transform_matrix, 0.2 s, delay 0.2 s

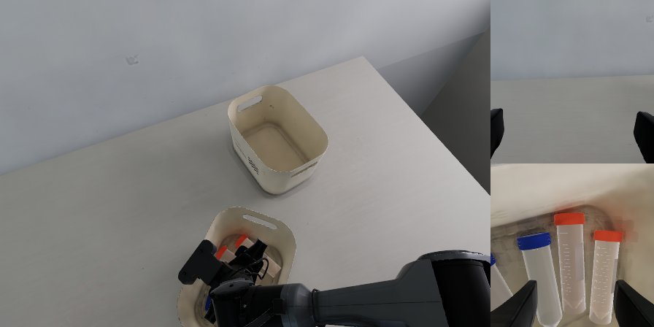R 269 -20 102, 38 -18 -91, 36 -88 32, 58. L 182 295 265, 99 -3 -10, -4 -99 -10, 99. Camera 146 29 754, 44 -25 -86, -49 -87 0
right matrix: 0.851 0.360 0.382 0.269 0.450 -0.876 -0.176 -0.020 0.271 0.322 -0.907 0.102; gripper: 0.058
left matrix: 0.091 -0.044 0.995 0.182 -0.106 -0.994 -0.034 0.295 0.990 -0.103 -0.096 0.265; gripper: 0.099

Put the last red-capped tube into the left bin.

right matrix: 0.754 0.435 0.493 0.285 0.435 -0.892 0.121 0.060 0.493 0.123 -0.861 0.210; gripper: 0.090
left matrix: 0.091 -0.044 0.995 0.182 -0.106 -0.994 -0.034 0.295 0.990 -0.102 -0.095 0.265
